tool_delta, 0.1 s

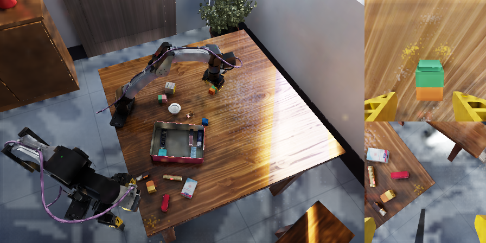R -178 774 202, 44 89 -11, -25 1 -97, 93. L 159 1026 898, 6 99 12, 79 2 -61, 52. Camera 1084, -1 84 54, 100 1 0

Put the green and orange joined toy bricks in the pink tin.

R500500500 L503509511496503501501
